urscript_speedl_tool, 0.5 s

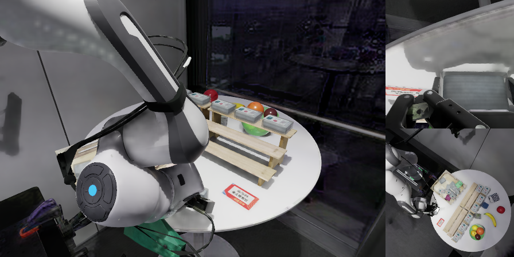R -3 440 414, 35 71 61, -86 -1 51, 77. Camera 453, -1 49 87, 100 1 0

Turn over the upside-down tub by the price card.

speedl(in_tool([0.000, 0.000, -0.001, -0.01, 0.00, -0.01]), a=5)
rq_move(0)
